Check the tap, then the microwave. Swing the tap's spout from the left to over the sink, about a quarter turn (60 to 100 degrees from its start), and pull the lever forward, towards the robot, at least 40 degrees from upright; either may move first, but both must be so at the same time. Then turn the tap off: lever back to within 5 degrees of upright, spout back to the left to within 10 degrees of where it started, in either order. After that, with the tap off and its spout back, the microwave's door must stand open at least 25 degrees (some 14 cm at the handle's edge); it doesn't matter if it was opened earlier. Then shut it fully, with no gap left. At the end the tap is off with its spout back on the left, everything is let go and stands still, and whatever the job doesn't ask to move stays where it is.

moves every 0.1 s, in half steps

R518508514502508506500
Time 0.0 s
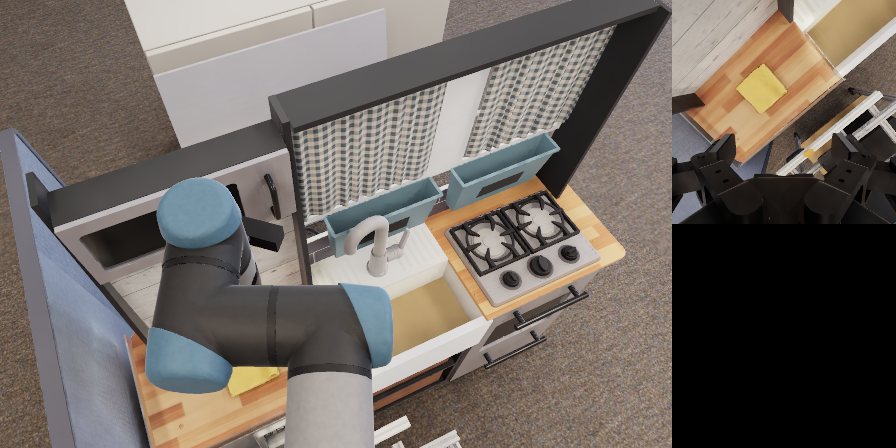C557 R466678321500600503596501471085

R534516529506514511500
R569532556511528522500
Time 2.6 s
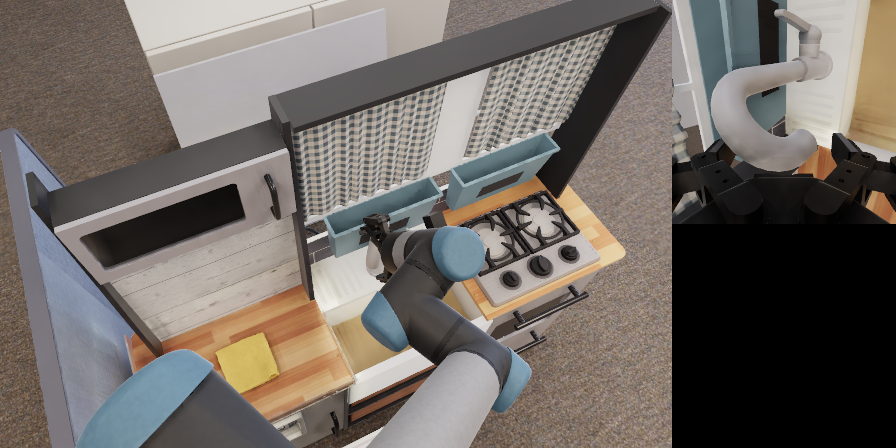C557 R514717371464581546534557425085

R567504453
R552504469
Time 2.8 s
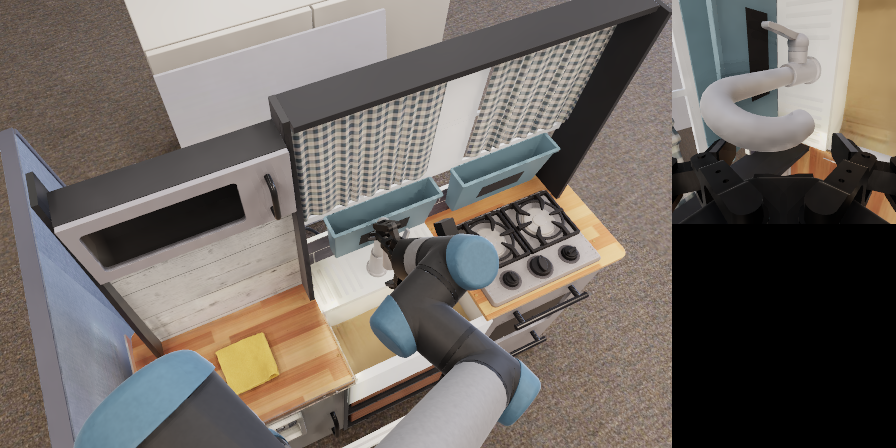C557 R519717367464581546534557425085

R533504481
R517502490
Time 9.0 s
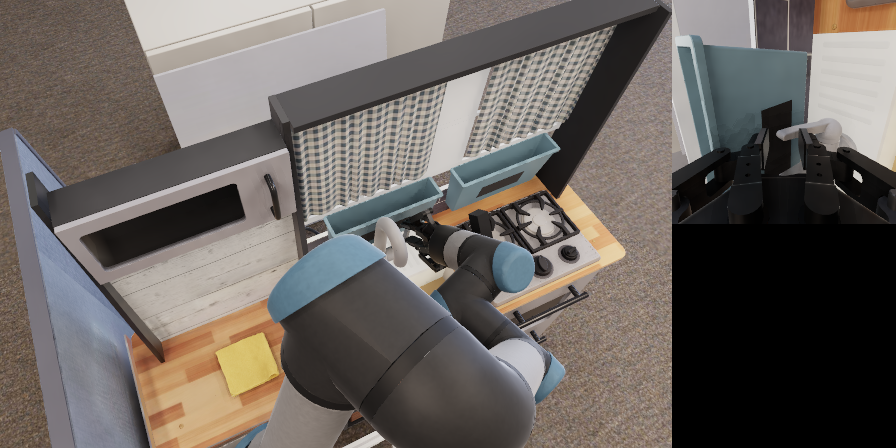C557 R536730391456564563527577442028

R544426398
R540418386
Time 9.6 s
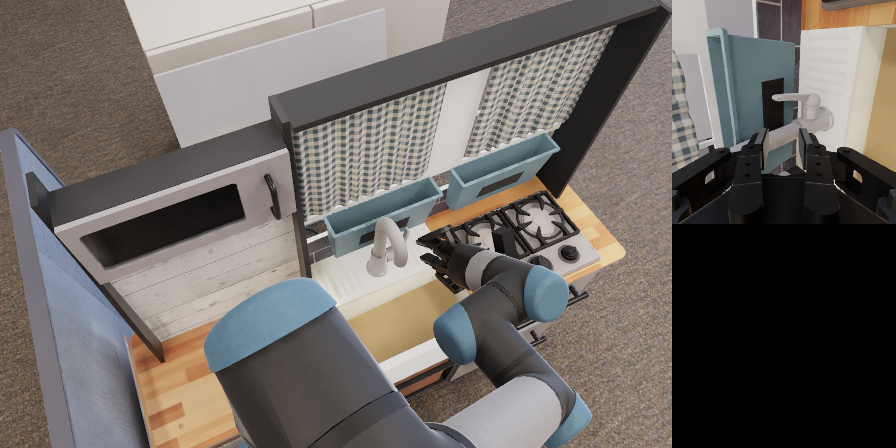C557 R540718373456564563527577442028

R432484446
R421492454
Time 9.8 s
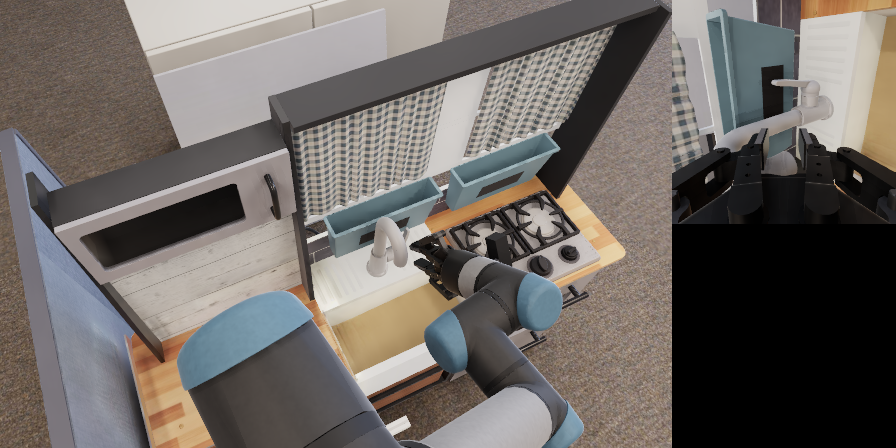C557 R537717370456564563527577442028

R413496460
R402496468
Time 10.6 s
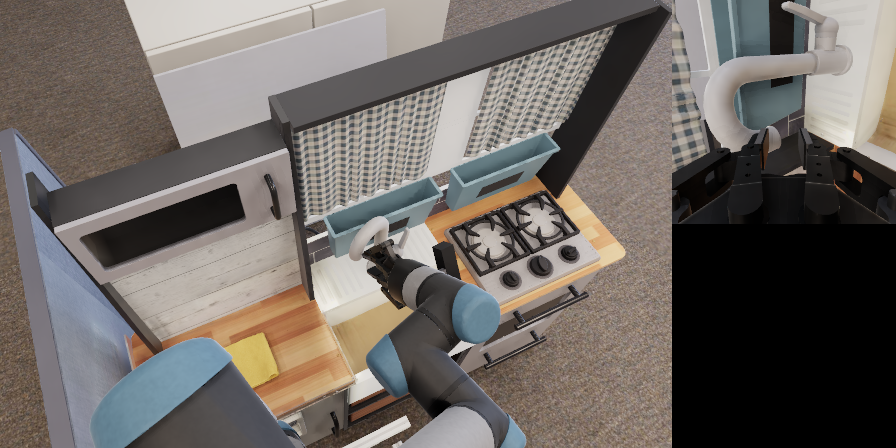C557 R514717366456564563527577442028

R470498507
R484498502
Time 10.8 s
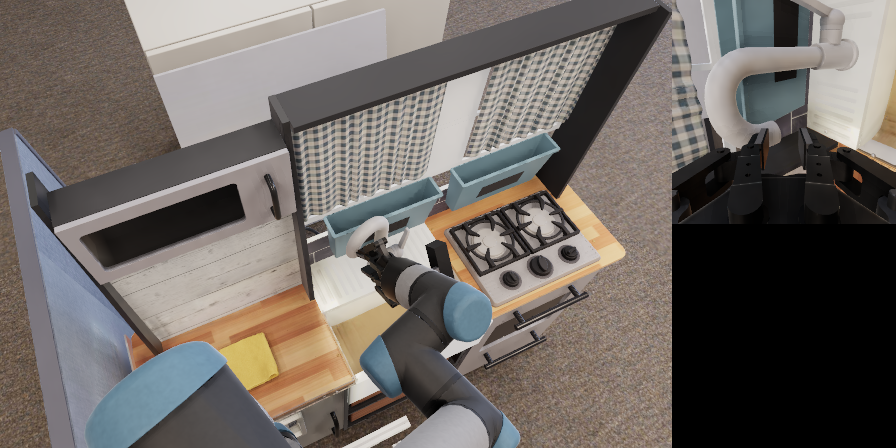C557 R511717367456564563527577442028

R493500500
hold
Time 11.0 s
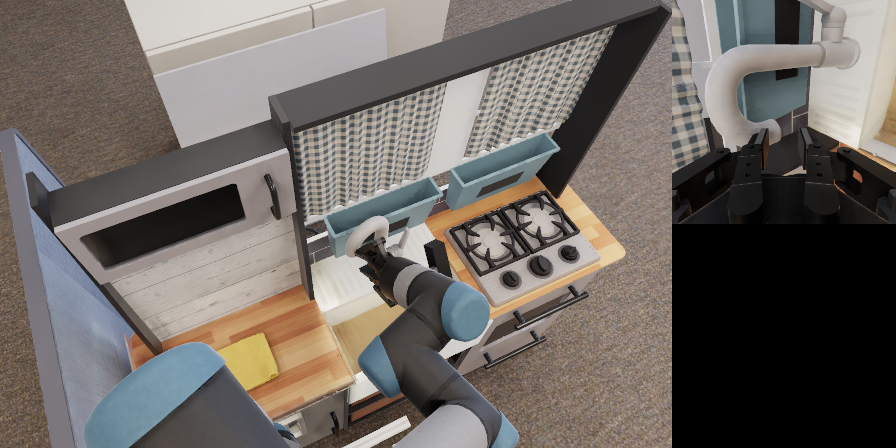C557 R511716367456563563527577442028

hold
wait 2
R500480490492504509500
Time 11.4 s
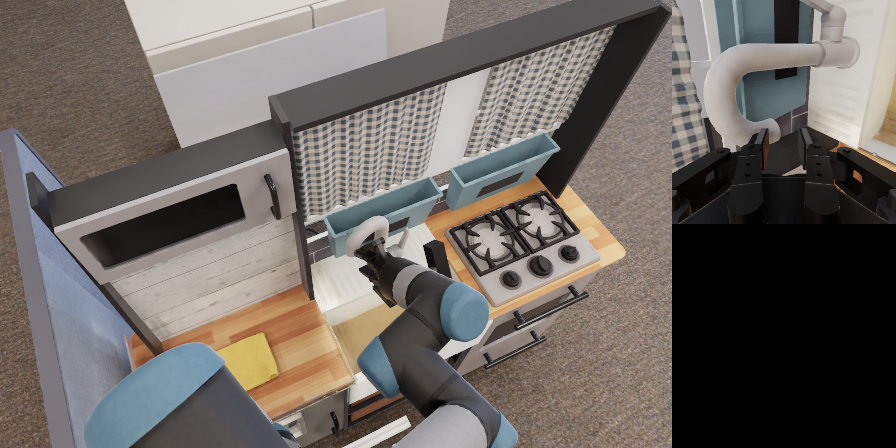C557 R510717367456564563527577442028

R499458481483506517500
R496426468468512531500
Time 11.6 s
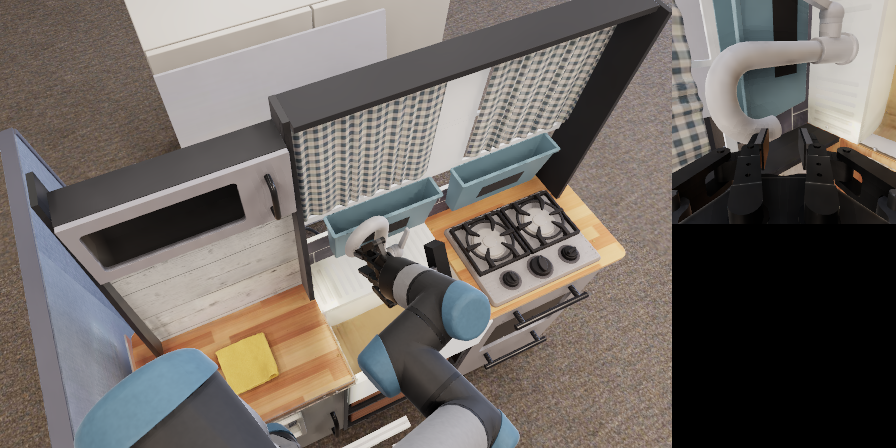C557 R510716366455564562525576440028

R493398458457516542500
R487378452450518550500
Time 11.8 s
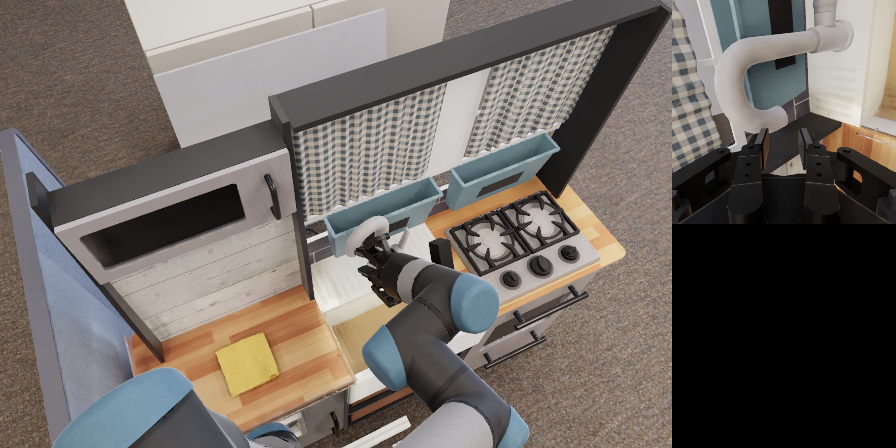C557 R510710364451565558516572432028

R480364450443520554500
R469356451441522558500
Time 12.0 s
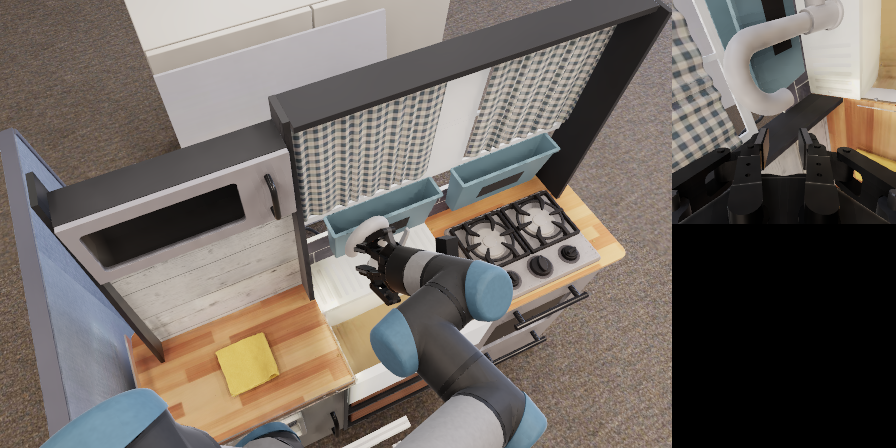C557 R509704361447566554508567426028

R461354454440522560500
R450352460440522560500
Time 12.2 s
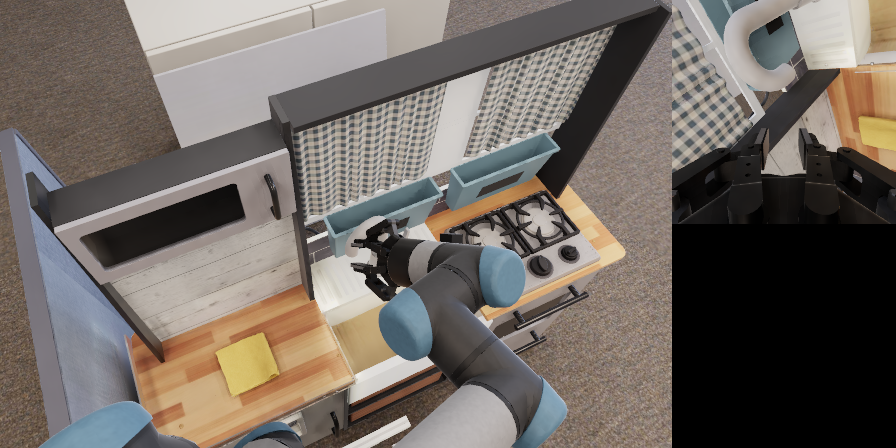C557 R506694358440565547494555417028

R444352464440522560500
R438352466438522558500
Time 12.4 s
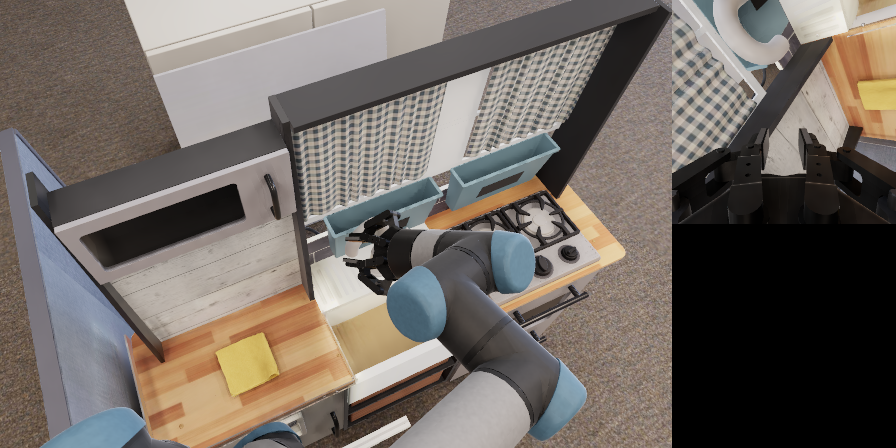C557 R503686356434563541484542411028

R436352468438522558500
R431356474438522558500
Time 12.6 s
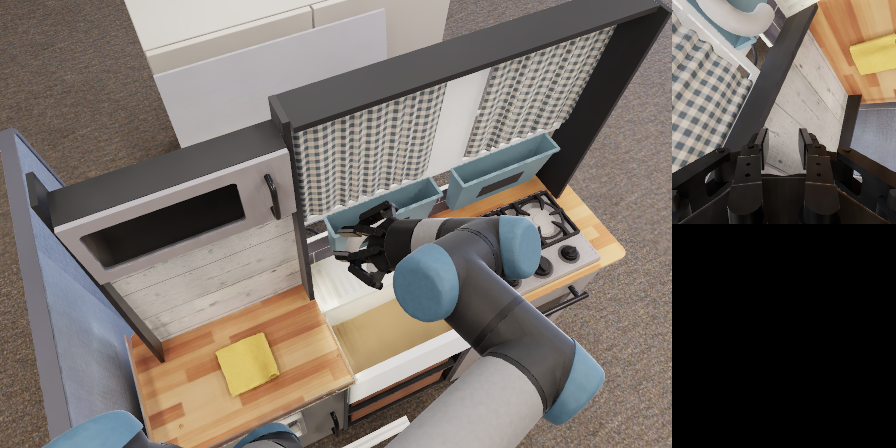C557 R499677354428559537476528407028

R426362480441522558500
R410384497455516543500
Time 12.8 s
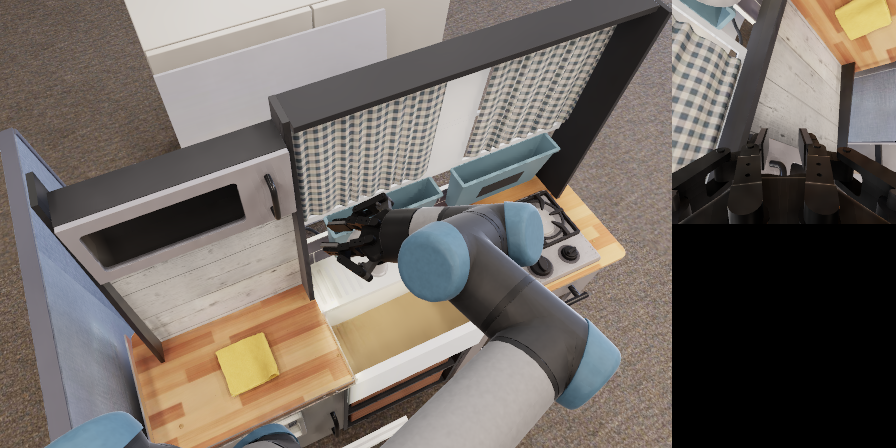C557 R495669352423555533469513406028

R395404513470512530500
R398432523483506517500
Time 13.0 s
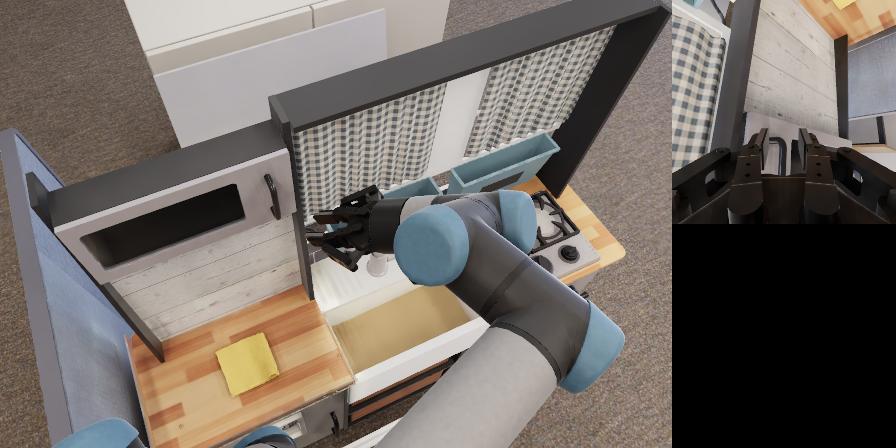C557 R489663353420552531466504406028

R404452529492504509500
R420470527
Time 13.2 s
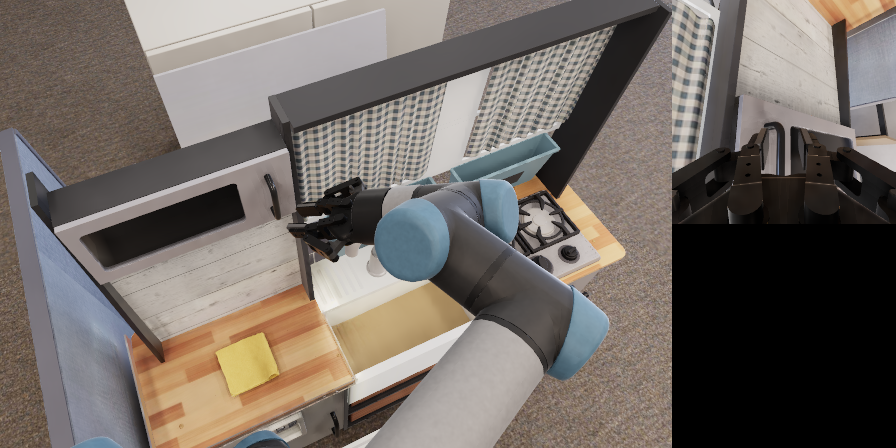C557 R484661354419551530465501406028

R433480524
R451488514
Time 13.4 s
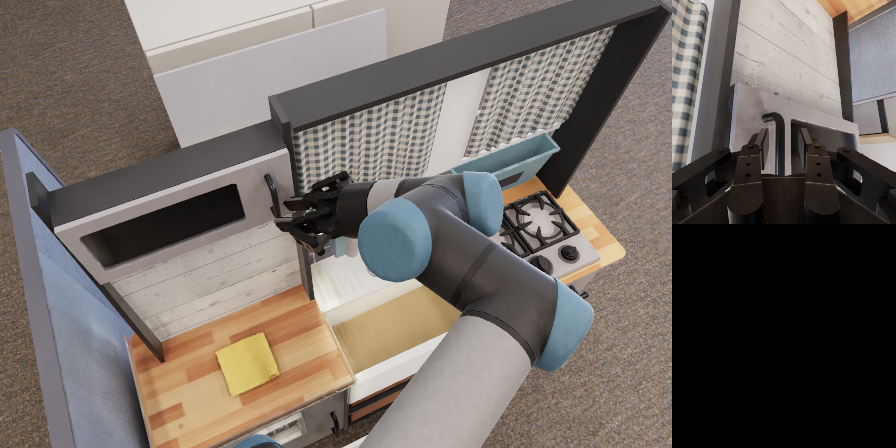C557 R479659356419550530465500406028

R464494505
R478498487
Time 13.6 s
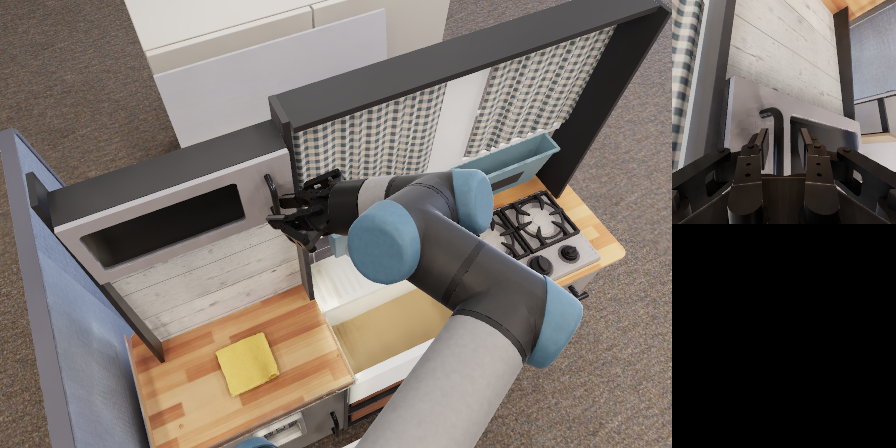C557 R476659356419550530465500406028

R489500471
R501500447501504502500
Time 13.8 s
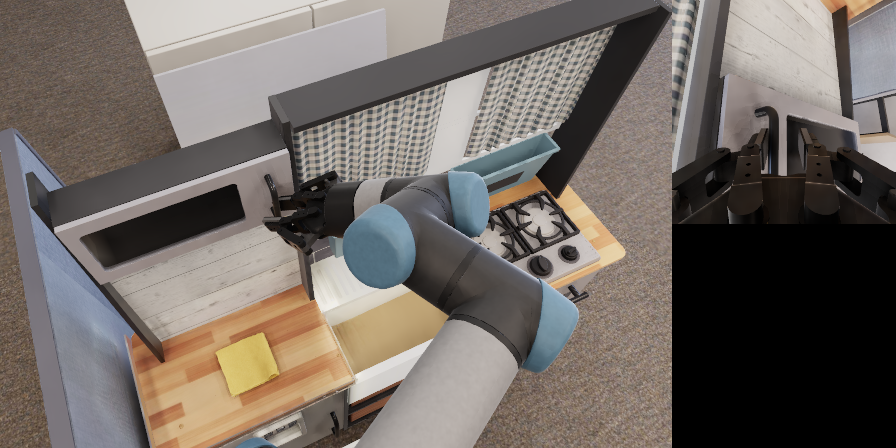C557 R476659355419550530465500406028

R509500428501508502500
R514500408500514500500
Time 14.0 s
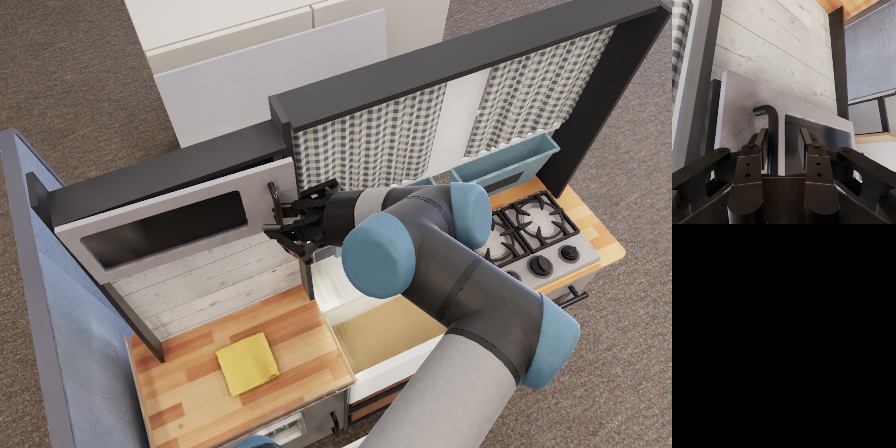C557 R476659351419550531464500407028

R516500391500520500500
R514500380500522500500
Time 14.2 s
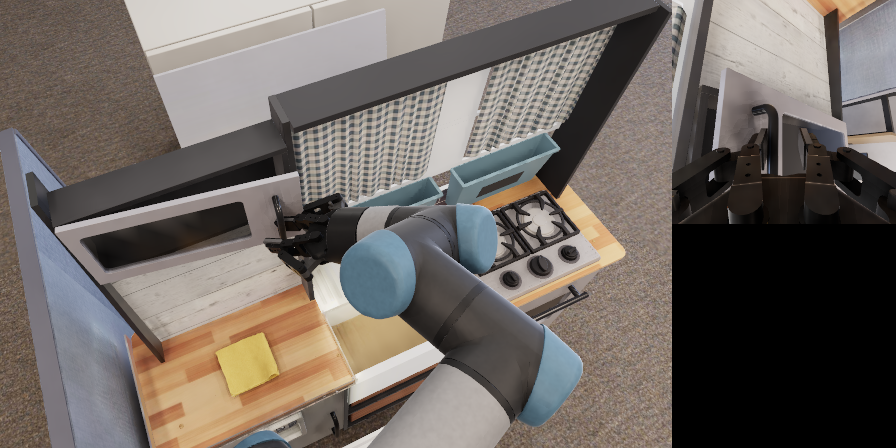C557 R477658344421550534460500408028

R509502374500524500500
R500502373500526500500
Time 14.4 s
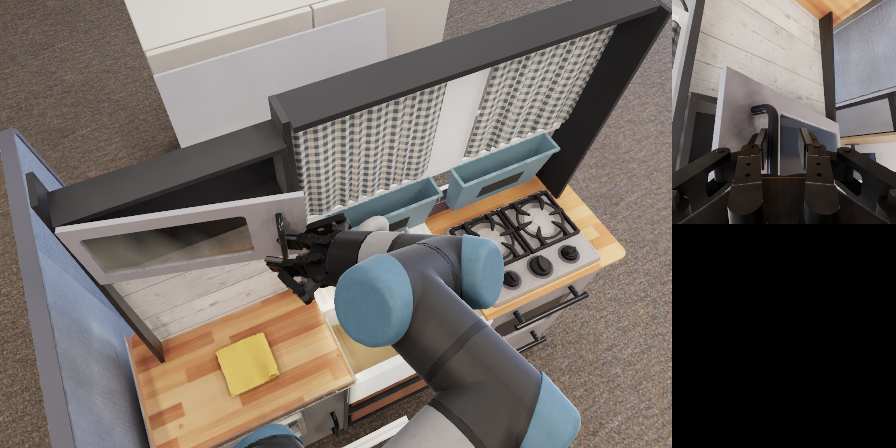C557 R478659337423550538456500410028

R495502372501526502500
R490500386501522502500
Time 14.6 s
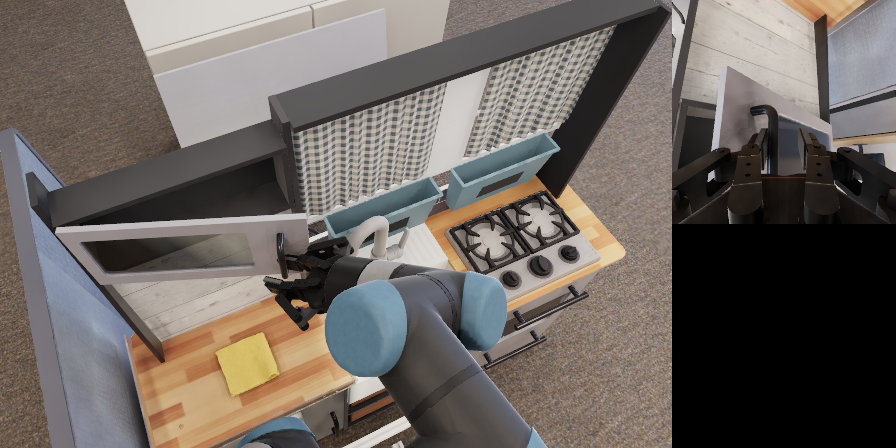C557 R478659329425550542451500413028

R486500401501520502500
R487500432501514502500
